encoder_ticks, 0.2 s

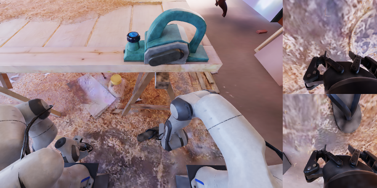R joints 19 91 -1 -112 2 201 111, 314 -240 45, 0 -3 -100, 100 -10 0, 87. L joints 40 94 5 -118 8 209 -2, 167 510 46, -6 -2 -100, -54 84 1, 88. Camera 58 -1 1151, 55 1 -84, 1 -100 -1
2259,3083,2039,775,2072,4339,3312,87,2499,3118,2102,700,2144,4428,2024,88

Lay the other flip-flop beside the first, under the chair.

2155,3065,2053,771,2068,4331,3298,88,2406,3113,2082,678,2113,4432,2067,88
